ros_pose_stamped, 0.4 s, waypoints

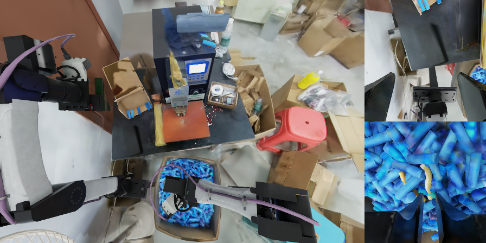R 9 7 -14, -26 20 -95, 66 75 -2, 17. L 273 346 315, 47 2 -88, 2 -100 -1, 87. Camera 56 10 728, 39 5 -92, 6 -100 -3
right_pose: {position: {x: 0.0093, y: 0.0068, z: -0.0141}, orientation: {x: -0.351, y: -0.922, z: -0.051, w: 0.158}}
right_gripper: {position: 0.0168}
left_pose: {position: {x: 0.2732, y: 0.3458, z: 0.3151}, orientation: {x: -0.970, y: -0.010, z: -0.243, w: 0.007}}
left_gripper: {position: 0.0870}

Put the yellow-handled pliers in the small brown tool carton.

right_pose: {position: {x: 0.0085, y: 0.0065, z: -0.0118}, orientation: {x: -0.352, y: -0.920, z: -0.052, w: 0.163}}
right_gripper: {position: 0.0164}
left_pose: {position: {x: 0.2730, y: 0.3458, z: 0.3153}, orientation: {x: -0.970, y: -0.010, z: -0.243, w: 0.007}}
